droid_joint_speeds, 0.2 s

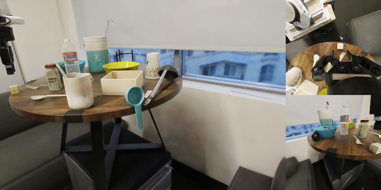R joints -8 -36 36 -143 22 109 38, 317 212 94, -5 1 -100, 40 92 -1, 56. Camera 62 -610 226, 76 55 -36, 57 -82 -5

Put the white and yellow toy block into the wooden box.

[0.02, -0.05, 0.10, -0.01, -0.01, 0.06, 0.11, 0.37]
